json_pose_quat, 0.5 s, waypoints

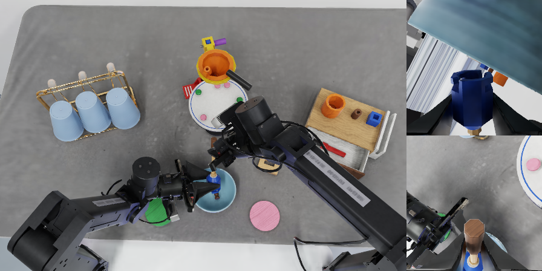R 277 3 184, 15 64 -76, 67 -63 -39, 13. L 225 5 96, 17 -95 -26, 83 28 -48, 34. Camera -2 2 976, 37 3 -93, 2 -100 -2
{"right": {"position": [0.277, 0.003, 0.184], "rotation": [0.292, -0.882, -0.317, -0.190], "gripper": 0.013}, "left": {"position": [0.225, 0.005, 0.096], "rotation": [0.350, 0.339, 0.719, -0.496], "gripper": 0.034}}

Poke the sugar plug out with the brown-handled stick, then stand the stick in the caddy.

{"right": {"position": [0.281, 0.002, 0.189], "rotation": [0.288, -0.883, -0.322, -0.184], "gripper": 0.000}, "left": {"position": [0.225, 0.005, 0.094], "rotation": [0.345, 0.338, 0.723, -0.494], "gripper": 0.000}}
